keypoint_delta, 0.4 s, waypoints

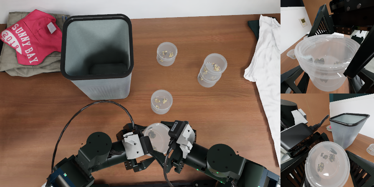R 44 627 118, -84 28 47, 52 12 85, 83. L 34 677 116, 89 33 32, 31 8 -95, 80. Camera 922, 0 93 36, 100 0 0

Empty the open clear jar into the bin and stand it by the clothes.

R504509511515508482446491426 L498487510488492492537497420
